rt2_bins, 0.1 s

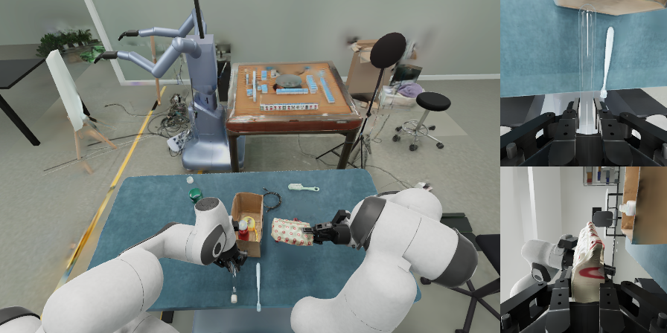R 346 -224 249, -3 99 12, 0 12 -99, 25. L 240 37 191, -16 -17 -97, 5 -99 16, 15. Camera -117 -55 1086, 69 4 -72, 2 -100 -3

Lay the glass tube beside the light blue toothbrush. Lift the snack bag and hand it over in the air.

0 128 128 128 127 128 128 181 128 129 122 129 128 129 255
